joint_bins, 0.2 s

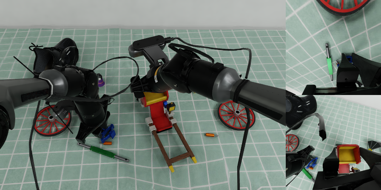R joints 41 114 -95 -19 38 33, 432 23 111, 56 22 -80, 35 -94 -1, 77. L joints -21 110 -69 -3 47 -85, 342 169 14, 3 -6 -100, 92 -40 5, 21. Camera 12 52 577, 63 -1 -77, -1 -100 1

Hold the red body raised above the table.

128 128 128 128 128 128 95 128 128 129 128 127 129 0
